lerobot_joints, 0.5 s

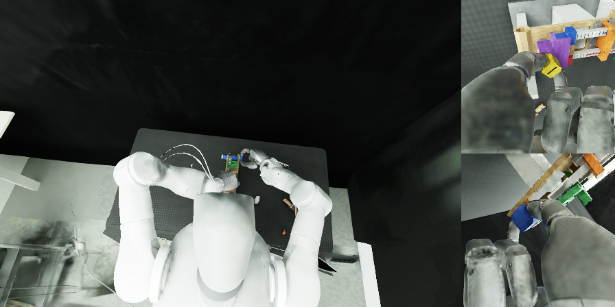R joints 96 -18 -58 61 -25 -28 21, 559 -48 112, 4 70 -71, -100 7 2, 23, tips -41 -81 195, -39 -111 195, -21 -77 97, -3 -80 91, 17 -87 79. L joints 113 -18 -50 106 -104 -8 -26, 387 3 149, 24 8 -97, 64 -76 10, 16, tips -41 88 191, -40 111 192, -20 80 100, 0 82 92, 19 85 84. Camera 52 -12 1242, 43 2 -90, 10 -99 2
{"right_j1.pos": 95.6, "right_j2.pos": -18.2, "right_j3.pos": -58.2, "right_j4.pos": 61.0, "right_j5.pos": -24.8, "right_j6.pos": -27.9, "right_j7.pos": 21.2, "right_grip.pos": 24, "right_thumb_x.pos": -41.2, "right_thumb_y.pos": -81.3, "right_thumb_z.pos": 195.0, "right_index_x.pos": -38.6, "right_index_y.pos": -110.8, "right_index_z.pos": 194.8, "right_middle_x.pos": -21.3, "right_middle_y.pos": -76.7, "right_middle_z.pos": 97.2, "right_ring_x.pos": -2.9, "right_ring_y.pos": -80.1, "right_ring_z.pos": 91.4, "right_little_x.pos": 17.1, "right_little_y.pos": -86.8, "right_little_z.pos": 79.3, "left_j1.pos": 112.9, "left_j2.pos": -18.1, "left_j3.pos": -49.9, "left_j4.pos": 106.3, "left_j5.pos": -104.4, "left_j6.pos": -7.5, "left_j7.pos": -25.7, "left_grip.pos": 16, "left_thumb_x.pos": -41.3, "left_thumb_y.pos": 88.1, "left_thumb_z.pos": 191.4, "left_index_x.pos": -40.4, "left_index_y.pos": 111.2, "left_index_z.pos": 192.3, "left_middle_x.pos": -20.3, "left_middle_y.pos": 79.6, "left_middle_z.pos": 100.4, "left_ring_x.pos": -0.1, "left_ring_y.pos": 81.9, "left_ring_z.pos": 91.5, "left_little_x.pos": 19.0, "left_little_y.pos": 85.3, "left_little_z.pos": 84.0}

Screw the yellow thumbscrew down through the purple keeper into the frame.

{"right_j1.pos": 95.6, "right_j2.pos": -18.2, "right_j3.pos": -58.2, "right_j4.pos": 61.1, "right_j5.pos": -24.8, "right_j6.pos": -27.9, "right_j7.pos": 21.3, "right_grip.pos": 0, "right_thumb_x.pos": -40.7, "right_thumb_y.pos": -82.3, "right_thumb_z.pos": 194.5, "right_index_x.pos": -38.9, "right_index_y.pos": -111.5, "right_index_z.pos": 195.0, "right_middle_x.pos": -21.4, "right_middle_y.pos": -76.8, "right_middle_z.pos": 97.0, "right_ring_x.pos": -2.9, "right_ring_y.pos": -80.1, "right_ring_z.pos": 91.4, "right_little_x.pos": 17.1, "right_little_y.pos": -86.8, "right_little_z.pos": 79.3, "left_j1.pos": 94.7, "left_j2.pos": -26.0, "left_j3.pos": -28.8, "left_j4.pos": 107.9, "left_j5.pos": -104.9, "left_j6.pos": 12.9, "left_j7.pos": -39.9, "left_grip.pos": 0, "left_thumb_x.pos": -41.4, "left_thumb_y.pos": 87.9, "left_thumb_z.pos": 191.5, "left_index_x.pos": -40.4, "left_index_y.pos": 111.2, "left_index_z.pos": 192.3, "left_middle_x.pos": -20.3, "left_middle_y.pos": 79.6, "left_middle_z.pos": 100.4, "left_ring_x.pos": 0.0, "left_ring_y.pos": 81.9, "left_ring_z.pos": 91.6, "left_little_x.pos": 18.9, "left_little_y.pos": 85.4, "left_little_z.pos": 83.9}
